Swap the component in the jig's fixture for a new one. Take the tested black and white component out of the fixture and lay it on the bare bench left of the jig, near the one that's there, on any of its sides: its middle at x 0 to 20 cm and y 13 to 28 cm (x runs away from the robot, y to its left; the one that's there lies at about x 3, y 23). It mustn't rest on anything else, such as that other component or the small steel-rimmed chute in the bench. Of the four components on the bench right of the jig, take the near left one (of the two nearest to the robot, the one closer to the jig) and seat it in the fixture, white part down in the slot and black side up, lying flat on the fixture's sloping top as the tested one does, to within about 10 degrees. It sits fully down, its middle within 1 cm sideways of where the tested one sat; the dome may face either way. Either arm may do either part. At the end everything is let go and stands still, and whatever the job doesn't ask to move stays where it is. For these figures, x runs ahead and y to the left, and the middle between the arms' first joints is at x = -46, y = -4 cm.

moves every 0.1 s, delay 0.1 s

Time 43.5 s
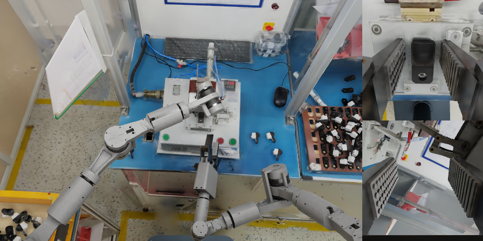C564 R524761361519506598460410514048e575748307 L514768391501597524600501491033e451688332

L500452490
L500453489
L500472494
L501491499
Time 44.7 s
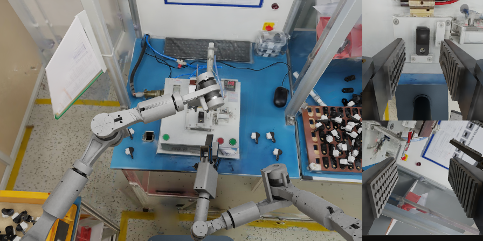C564 R524761361519506598460410514048e575748307 L514753387502597525600500491033e448680334

hold
hold
hold
hold
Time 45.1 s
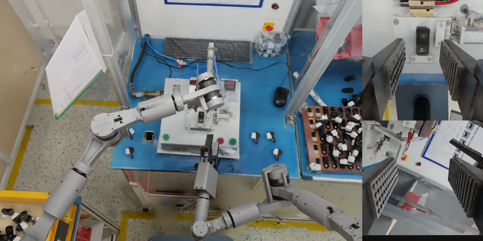C564 R524761361519506598460410514048e575748307 L514753387502597525600500491033e448680334

done
